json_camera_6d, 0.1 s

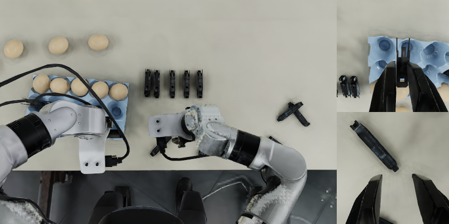R 17 51 834, -33 22 92, -8 -98 20, 33. L -155 46 758, -7 18 98, -100 0 -7, 13. Camera 864, 6 -17 -98
{"right": {"position": [0.017, 0.051, 0.834], "rotation": [-0.939, 0.004, -0.343, -0.077, -0.976, 0.201], "gripper": 0.033}, "left": {"position": [-0.155, 0.046, 0.758], "rotation": [0.010, 0.984, -0.177, -0.997, -0.003, -0.074], "gripper": 0.013}}

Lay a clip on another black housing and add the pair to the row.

{"right": {"position": [0.007, 0.052, 0.829], "rotation": [-0.928, 0.206, -0.309, -0.263, -0.952, 0.156], "gripper": 0.033}, "left": {"position": [-0.152, 0.046, 0.758], "rotation": [0.013, 0.983, -0.181, -0.998, 0.002, -0.059], "gripper": 0.000}}
